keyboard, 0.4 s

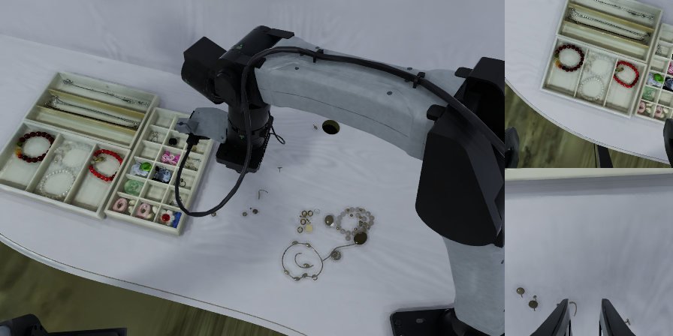R -1 547 280, -5 100 -3, 28 4 96, 21. L -350 308 243, -4 90 44, 100 0 8, 98. Camera 608, 3 90 44, 100 -3 0

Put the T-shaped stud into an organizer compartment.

R> d38 f14 w7 l3 x1
